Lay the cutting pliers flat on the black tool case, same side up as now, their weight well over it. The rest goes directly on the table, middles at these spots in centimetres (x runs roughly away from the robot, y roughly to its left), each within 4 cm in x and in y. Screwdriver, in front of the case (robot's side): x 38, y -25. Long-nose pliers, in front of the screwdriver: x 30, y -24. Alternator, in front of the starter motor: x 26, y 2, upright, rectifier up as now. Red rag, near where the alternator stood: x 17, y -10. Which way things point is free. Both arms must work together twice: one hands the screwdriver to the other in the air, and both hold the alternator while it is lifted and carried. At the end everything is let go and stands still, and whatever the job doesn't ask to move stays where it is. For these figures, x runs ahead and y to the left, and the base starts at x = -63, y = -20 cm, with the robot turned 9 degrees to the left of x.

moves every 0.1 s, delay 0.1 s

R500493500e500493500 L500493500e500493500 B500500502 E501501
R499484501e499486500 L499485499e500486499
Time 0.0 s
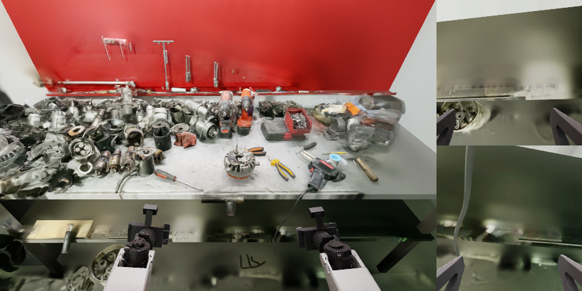C537 R582682364507562578599483504089e576651213 L434679365491560579599515500089e444651213 E500538

R498478501e499480500 L499479499e500480499
R499476501e499478500 L499478500e500478500
R500476501e499478500 L499478500e500477500
R499477501e500478500 L500477500e499477500
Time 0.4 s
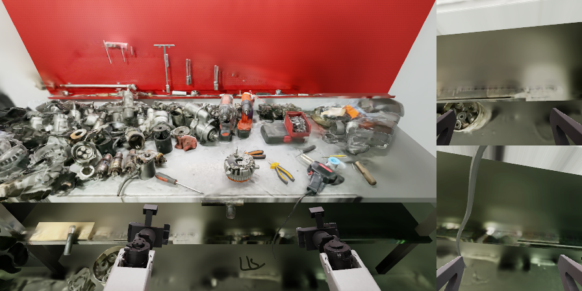C538 R587686365506562578599484505089e583655213 L439682364490561579599515501089e451655213 E500538

R499476501e500477500 L500477500e499477500
R500476501e500477500 L499477500e500477500
R500475501e499477500 L499477500e500477500
R500476501e499478500 L500477500e500477500
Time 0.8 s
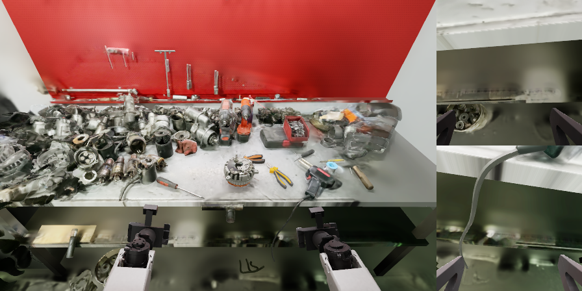C538 R593684364507562578599484504089e587653212 L445680365491561579599515500089e455653213 E500538

R499476501e500478500 L500476500e500478500
R499476501e500478500 L500477500e500478500
R500476501e500477500 L500477500e500477500
R500476501e499477500 L499477500e500477500
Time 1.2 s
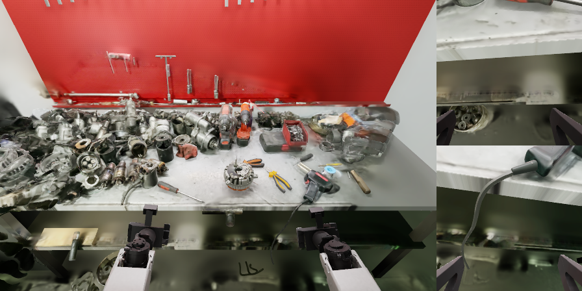C538 R591686364507562578599484504089e585656213 L442683365490561579599515500089e453656213 E500538

R500476501e499477500 L499477500e500477500
R500475501e500477500 L500477500e500477500
R499475501e500477500 L500477500e500477500
R500476501e500477500 L500477500e500477500
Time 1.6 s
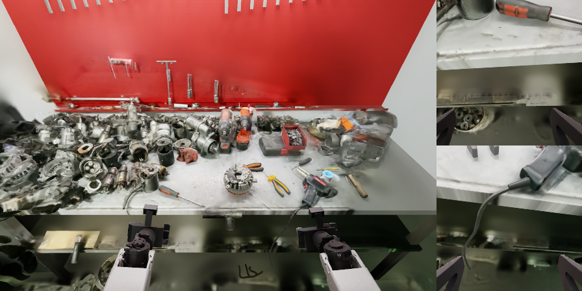C539 R587688363506562578598484505089e583657212 L439685362489561579599515502089e451657210 E500538

R500476501e499478500 L500477500e500477500
R500476501e499478500 L499477500e499477500
R499476501e500478500 L500477500e500477500
R499476501e500477500 L500477500e500477500
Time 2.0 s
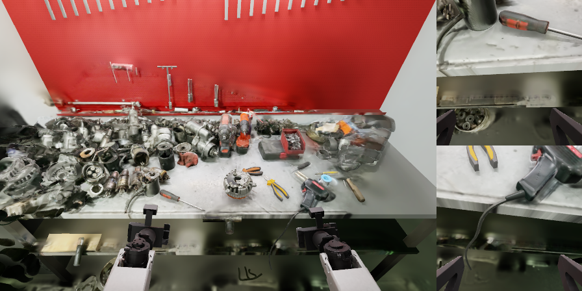C537 R587684363508562578599484503089e580653212 L439680365491561579599515500089e448653213 E500538

R500476501e500477500 L500477500e500477500
R500476501e499477500 L499478500e500477500
R500476501e499478500 L500478500e500478500
R499476501e500478500 L500477500e500478500
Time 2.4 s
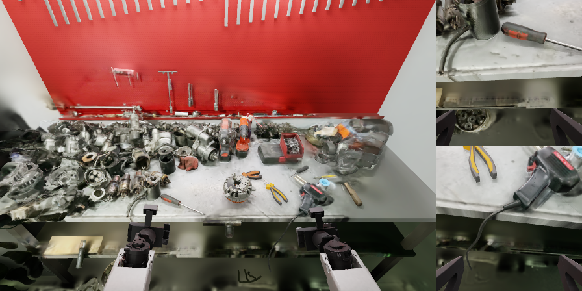C538 R587686363507562578599484504089e581655211 L439682363490561579599515501089e449655212 E500538

R499476501e500477500 L500477500e500477500
R500475501e500477500 L500477500e500477500
R500475501e499477500 L500477500e500477500
R500476501e499477500 L500478500e500477500
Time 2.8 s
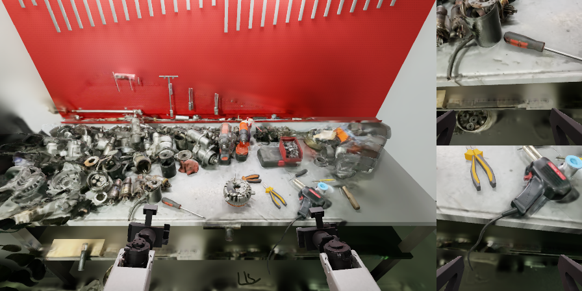C539 R590687361507562578599484504089e584657210 L441684361490561579599515501089e452657210 E500538

R499476501e500477500 L500478500e500477500
R499476501e500478500 L500477500e500478500
R500476501e500478500 L500477500e500478500
R500476501e499478500 L500478500e500477500
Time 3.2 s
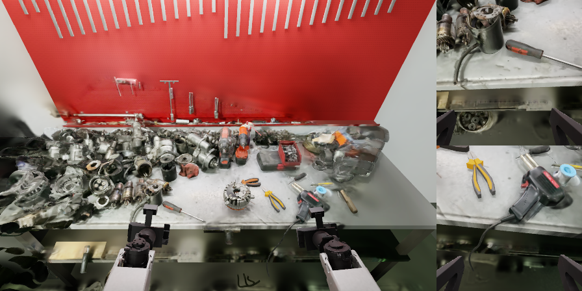C538 R587683365506562578599484505089e583652213 L439679364490561579599515501089e451652213 E500538

R500476501e499477500 L500477500e500477500
R500475501e500477500 L500477500e500477500
R499475501e500477500 L500477500e500477500
R500476501e500477500 L500477500e500477500
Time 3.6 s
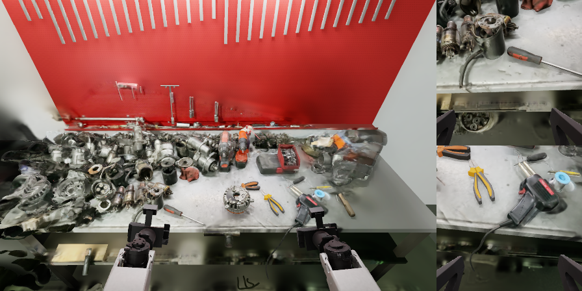C538 R586686362507562578599484504089e580655211 L438683363491561579599515500089e448655212 E500538

R500476501e499477500 L500478500e500477500
R500476501e499478500 L499478500e500477500
R499476501e499478500 L499478500e500478500
R499476501e500478500 L500477500e500477500
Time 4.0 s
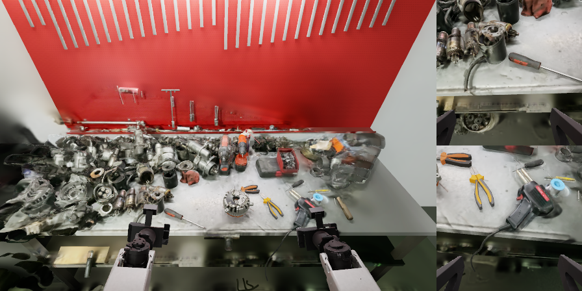C537 R592687368507562578599484505089e587656217 L444683368490561579599515501089e455656217 E500538

R500477501e500478500 L500478500e500478500
R501484501e500485500 L500485500e500485500
R500491501e500492500 L500492500e500492500
R500496500e500497500 L500497500e500497500
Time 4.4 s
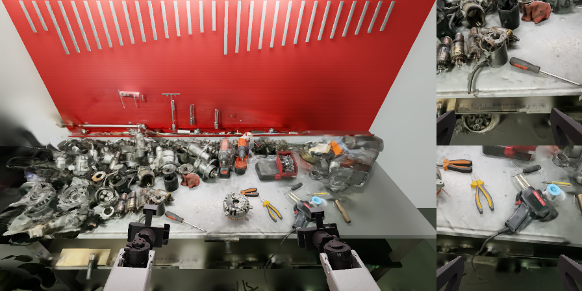C538 R587686362506562578599484505089e582656211 L439683362490561579599515501089e450656211 E500538

R500497501e500498500 Le500498500
R500497501e500498500 L500498500e500498500
R500497501 L500498500
R500497500
R500498500
hold
R500498500 L500498500
R500498500 L500498500
R500498500
R500498500
L500498500
L500498500
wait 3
B505500500
B510500500
B515500500
R500498500 B519500500
B521500500
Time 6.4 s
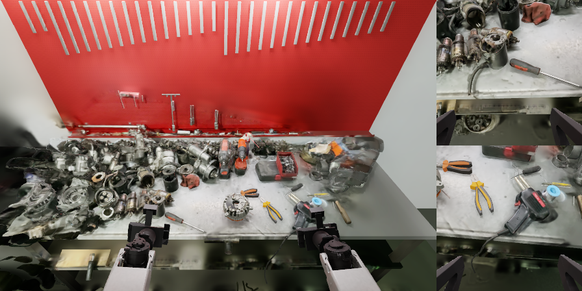C538 R587687363507562578599483505089e582656212 L439683362490561579599515501089e450656211 E500538

B521500500
B521500500
B521500500
B521500500
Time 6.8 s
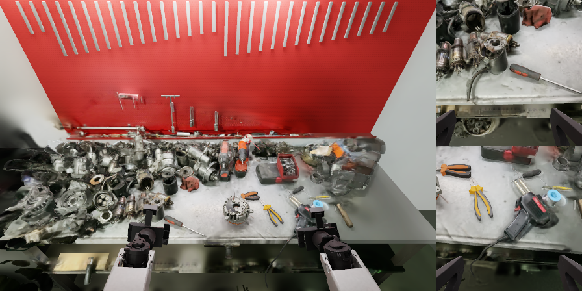C538 R588682368507562578599483505089e583651216 L440679367490561579599515501089e451651216 E500538

B521500500
B521500500
B522500500
B522500500
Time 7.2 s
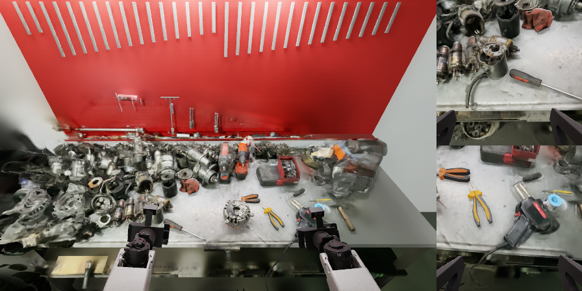C537 R587684364508562578599483503089e579654213 L438681366491561579599515500089e447654214 E500538

B522499500
B521499500
B521499500
B521499500
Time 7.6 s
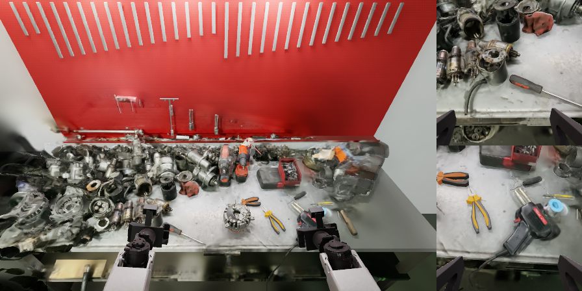C538 R587688364507562578599483504089e581657213 L439684364490561579599515501089e449657213 E500538

B521499500
B521499500
B521499500
B521499500
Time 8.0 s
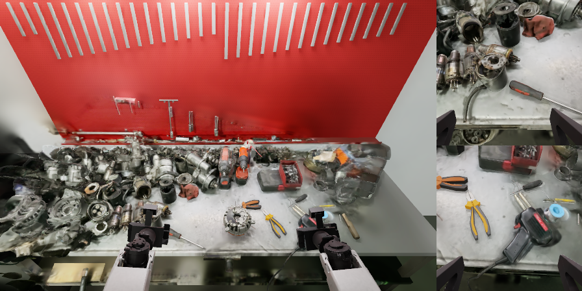C538 R589688364506562578599483505089e584657213 L441684363490561579599515501089e452657212 E500538

B522499500
B522499500
B522499500
B522499500
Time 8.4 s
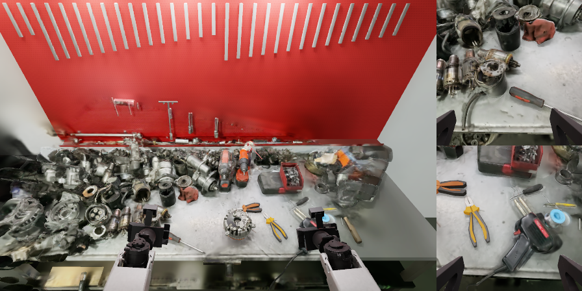C539 R589689361507562578599483504089e582658210 L441685362491561579599515500089e450658211 E500538

B521499500
B521499500
B521499500
B521499500
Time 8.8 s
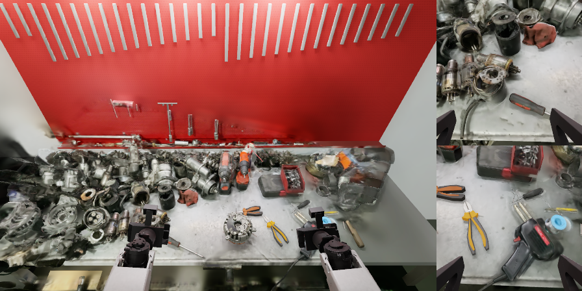C538 R586687364507562578599483505089e581656213 L438684364490561579599515501089e449656213 E500538

B521499500
B521499499
B521499499
B522498500
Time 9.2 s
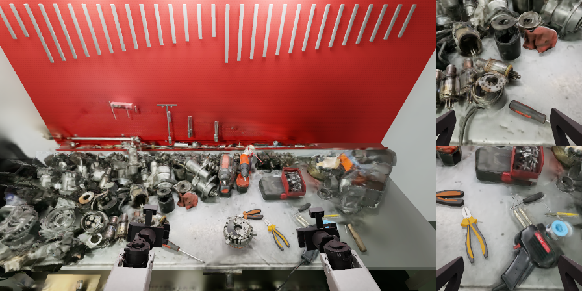C537 R587688360507562578599483504089e581657209 L439684362491561579599515500089e449657210 E500538

B522498500
B522498500
B521499500
B521499500
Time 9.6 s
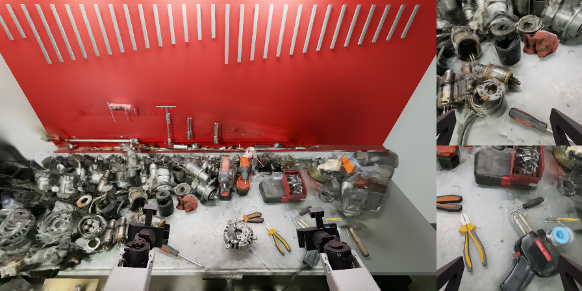C539 R589690363507562578599483504089e582659212 L441687364491561579599515500089e450660212 E500538

B521499500
B521499500
B521499500
B521499500
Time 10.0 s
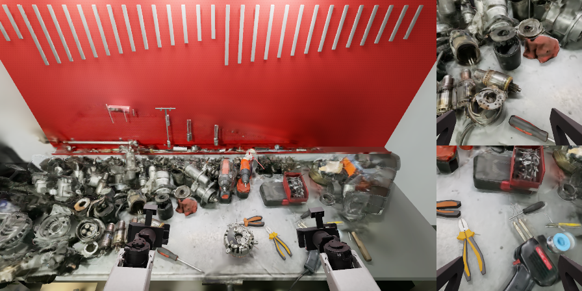C538 R594689365506562578598483505089e590659214 L446686364489561579599515502089e458659212 E500538

B521499500
B522499500
B522499500
B522498500
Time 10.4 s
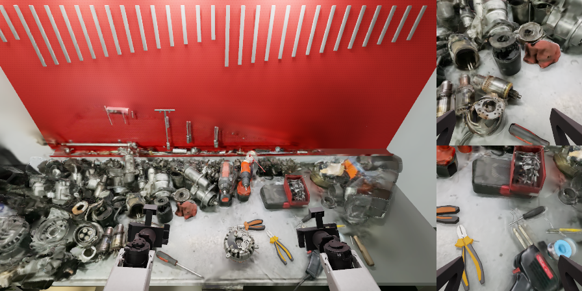C538 R588688365507562578599483504089e582657214 L440684366490561579599515500089e450657214 E500538

B521498500
B521498500
B521499500
B521499499
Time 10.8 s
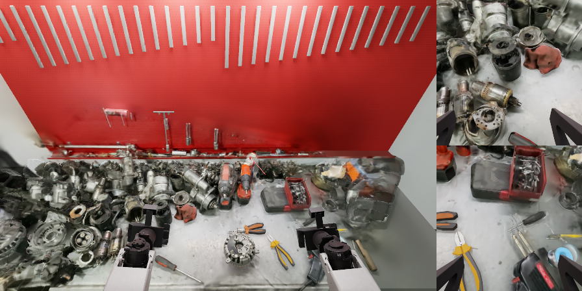C538 R588690362507562578599483504089e581659211 L439686363490561579599515500089e449659211 E500538

B522499499
B522499500
B522499500
B521499500
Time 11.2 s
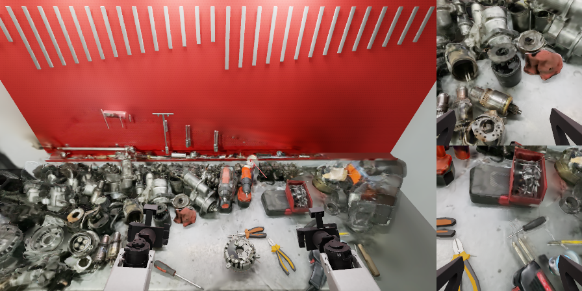C538 R587687361507562578599483504089e580656210 L439684362491561579599515500089e449657210 E500538

B521499500
B521499500
B521499500
B521498500
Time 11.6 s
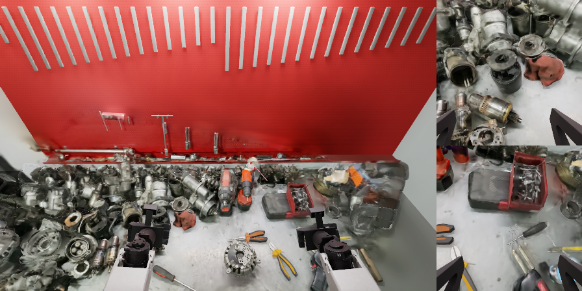C538 R587687363507562578599483504089e581656211 L439684363490561579599515500089e449656212 E500538

L500498500 B521498500
B521498500
B522499500
B522499500
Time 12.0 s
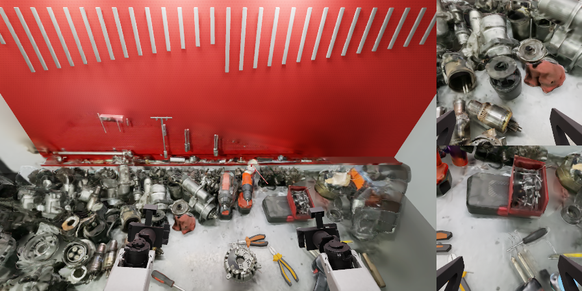C538 R586689363508562578599483503089e579658212 L438685365491561579599515500089e447658214 E500538

B522499500
B521499500
B521499500
B521499500
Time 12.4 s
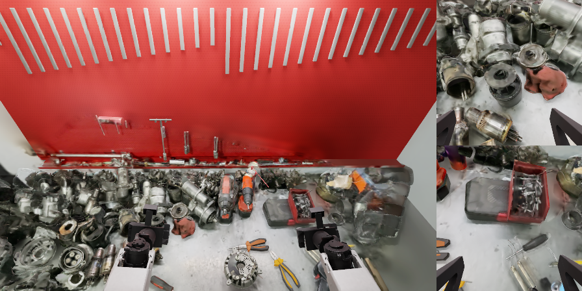C538 R588687362508562578599483503089e580656211 L440684364491561579599515500089e448656213 E500538

B521499500
B521499500
B521498500
B521498500
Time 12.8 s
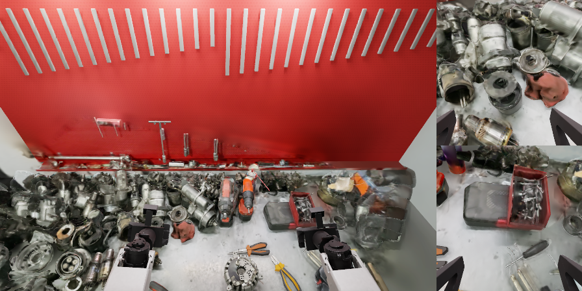C538 R591687361507562578599483504089e585656210 L443683362491561579599515500089e453656211 E500538

B522498499
B522499499
B522499500
B521499500
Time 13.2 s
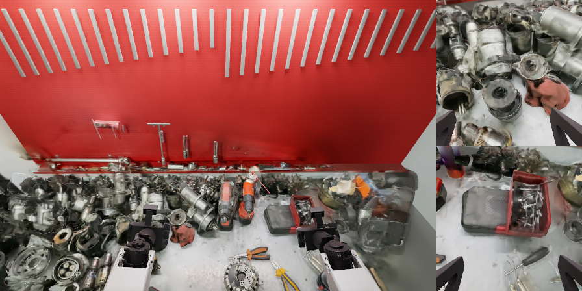C538 R592687363507562578599483504089e586656211 L444684363490561579599515501089e454656211 E500538

B521499500
B521499500
B521499500
B522499500
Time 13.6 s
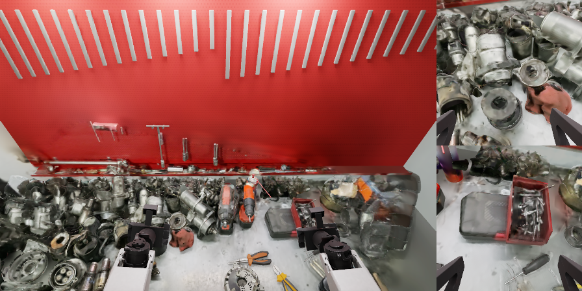C537 R584685364508562578599483503089e576654213 L436681366491561579599515499089e444654215 E500538

B522499500
L500498500 B517498500
B511498500
B507499500
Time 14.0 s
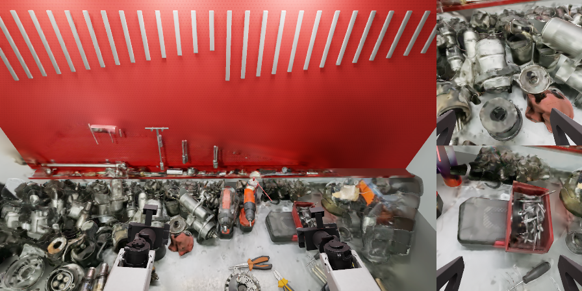C537 R588683364508562578599483503089e581652213 L440679366491561579599515500089e449652214 E500538

hold
hold
hold
E501641
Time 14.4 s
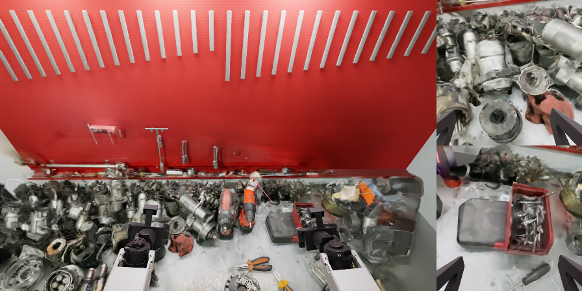C538 R588688363507562578599483505089e583657212 L439685363490561579599515501089e451657211 E500538

L500498500 E501641
E501595
E501522
hold
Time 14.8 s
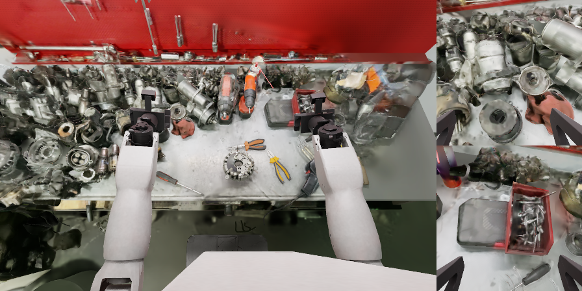C566 R588680361508562578599483504089e581649209 L440677362491561579599515500089e449649210 E500566

hold
R497505490499499500500
R495512480498497501500
R492526463495494502500
R491535451493491503500
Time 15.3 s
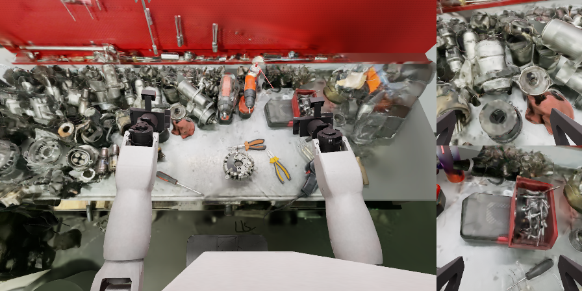C566 R586684356505563577599485506089e583649205 L440677362491561579599515500089e449649210 E500566

R492539444492488503495
R492540441491487503495
R493538442490487502495
R492537443490487502500
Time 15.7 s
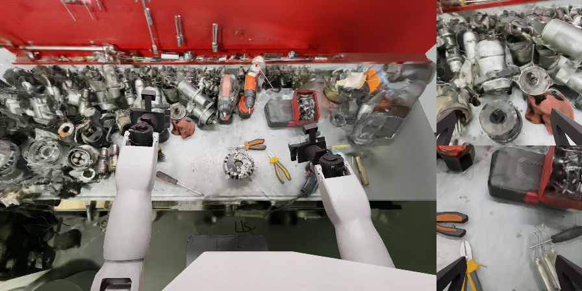C566 R582699335488571569597493524084e591646190 L440677362491561579599515500089e449649210 E500566

R492534447491488502500
R494533450492489501500
R496525461495493500500
R498519471496496500500
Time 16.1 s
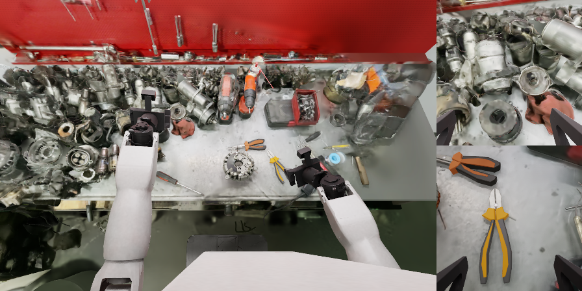C566 R577711315476578558592499540082e600641180 L440677362491561579599515500089e449649210 E500566

R498511481498497500500
R498507487
R500502495
R501501497
